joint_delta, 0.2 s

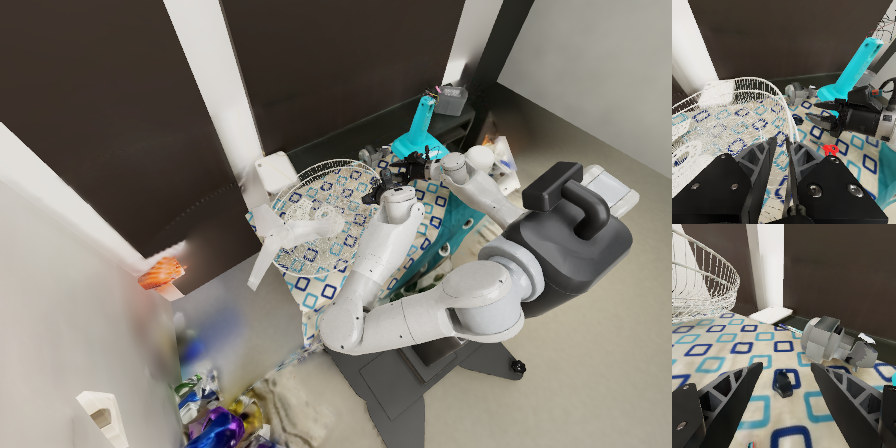R joints -84 -77 84 -98 3 35 24, 548 -131 88, 80 41 -43, 45 -89 0, 56. L joints 45 -38 -37 -131 -105 37 56, 434 44 221, 67 -43 -61, -44 -89 13, 11. Camera 15 542 996, 43 -33 -84, -61 -79 0

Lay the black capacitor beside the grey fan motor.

R498504505473503525503501 L500500500500500500500489
